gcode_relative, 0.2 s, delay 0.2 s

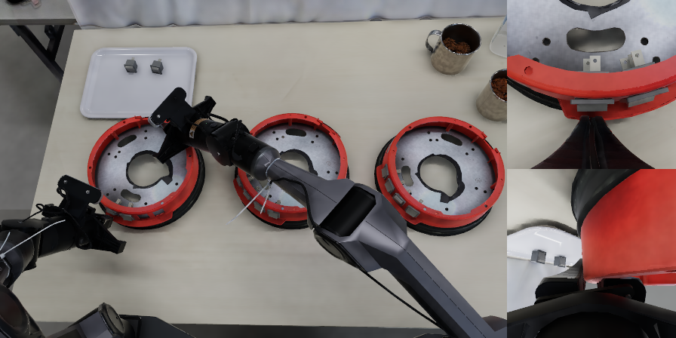R 421 256 67, 45 68 -58, -83 56 0, 13. L 209 351 61, 41 -15 -90, -39 -92 -2, 1. Camera 0 1 853, 38 8 -92, 6 -100 -7

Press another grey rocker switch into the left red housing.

T1 G91 G1 X0.0 Y0.0 Z0.0 A0.0 B0.0 C0.0 S0.0
T2 G91 G1 X0.1 Y2.1 Z8.8 A0.1 B-0.2 C0.0 S0.7
